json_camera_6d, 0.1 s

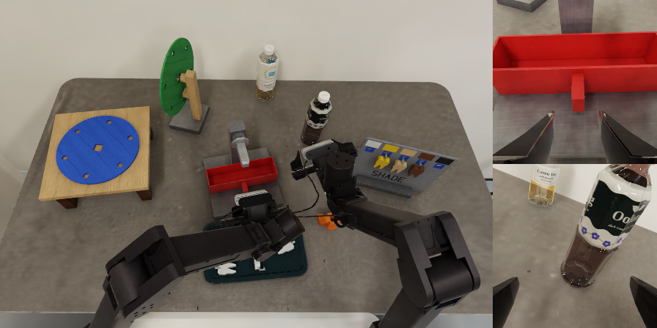R 193 -45 902, -11 -60 79, 94 -32 -12, 91. L 6 95 874, -21 -45 87, 97 -17 15, 36. Camera 873, 1 -50 -87
{"right": {"position": [0.193, -0.045, 0.902], "rotation": [-0.328, -0.730, -0.600, 0.939, -0.324, -0.120], "gripper": 0.091}, "left": {"position": [0.006, 0.095, 0.874], "rotation": [-0.084, -0.875, -0.478, 0.974, -0.173, 0.147], "gripper": 0.036}}

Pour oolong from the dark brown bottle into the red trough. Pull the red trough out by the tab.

{"right": {"position": [0.196, -0.057, 0.901], "rotation": [-0.227, -0.711, -0.666, 0.973, -0.189, -0.130], "gripper": 0.092}, "left": {"position": [0.006, 0.095, 0.874], "rotation": [-0.083, -0.875, -0.477, 0.974, -0.173, 0.147], "gripper": 0.036}}
